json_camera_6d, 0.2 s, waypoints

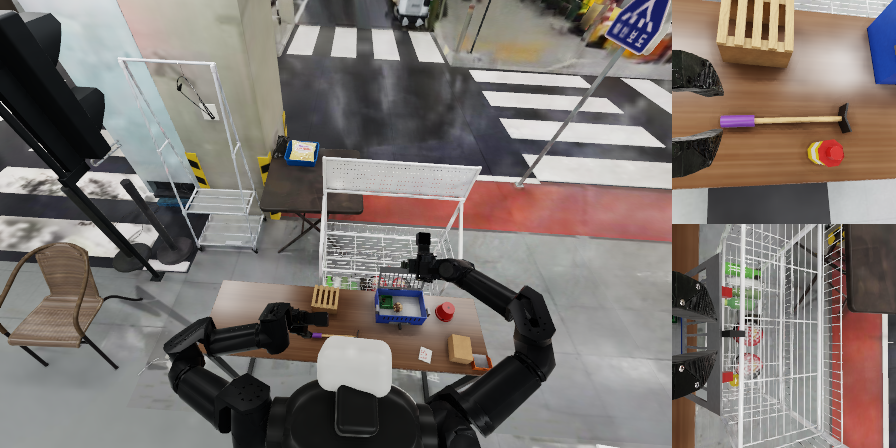R 314 179 1191, 0 12 99, 100 6 -1, 29. L -102 432 1143, 24 47 85, -5 88 -47, 34. Camera 1303, 3 -64 -77
{"right": {"position": [0.314, 0.179, 1.191], "rotation": [0.059, -0.991, 0.122, 0.998, 0.058, -0.009], "gripper": 0.029}, "left": {"position": [-0.102, 0.432, 1.143], "rotation": [0.970, -0.073, -0.230, -0.045, 0.882, -0.469], "gripper": 0.034}}

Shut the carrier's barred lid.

{"right": {"position": [0.311, 0.176, 1.194], "rotation": [0.056, -0.990, 0.126, 0.998, 0.056, -0.009], "gripper": 0.028}, "left": {"position": [-0.102, 0.432, 1.143], "rotation": [0.970, -0.072, -0.232, -0.047, 0.882, -0.469], "gripper": 0.035}}
